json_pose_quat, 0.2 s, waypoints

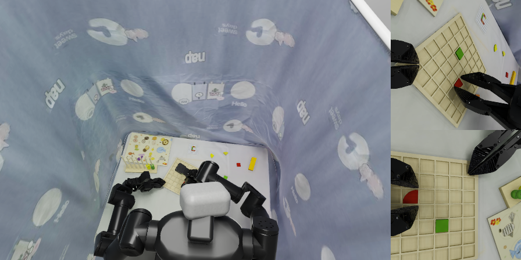R 376 109 19, 15 38 -91, 93 -37 0, 31. L 367 239 15, 34 -72 -61, -91 -42 -1, 0. Camera -95 15 1438, 52 3 -85, 8 -100 1
{"right": {"position": [0.376, 0.109, 0.019], "rotation": [0.115, -0.811, -0.548, -0.172], "gripper": 0.031}, "left": {"position": [0.367, 0.239, 0.015], "rotation": [0.234, 0.756, -0.483, 0.375], "gripper": 0.000}}

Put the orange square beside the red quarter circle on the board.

{"right": {"position": [0.375, 0.099, 0.042], "rotation": [0.120, -0.800, -0.563, -0.172], "gripper": 0.034}, "left": {"position": [0.365, 0.241, 0.010], "rotation": [0.233, 0.760, -0.480, 0.371]}}
